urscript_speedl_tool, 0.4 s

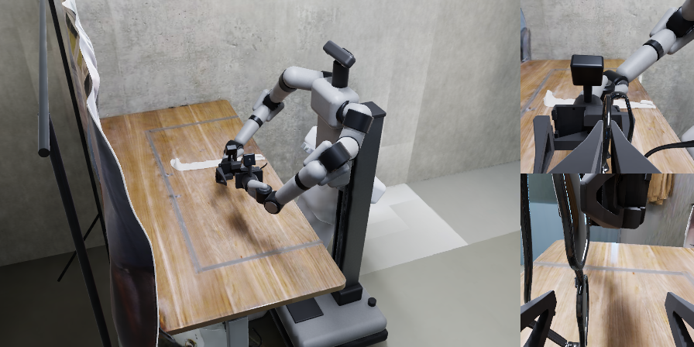R -89 1114 1577, 34 0 -94, -94 -6 -34, 89. L -62 1040 1567, -25 0 97, 97 0 25, 6. Camera 1252, 0 56 83, 100 0 0

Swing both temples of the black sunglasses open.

speedl(in_tool([0.000, -0.046, 0.000, 0.00, 0.00, 0.00]), a=5) # right
rq_move(2) # right
speedl(in_tool([0.000, 0.000, 0.000, 0.00, 0.00, 0.00]), a=5) # left
rq_move(255) # left
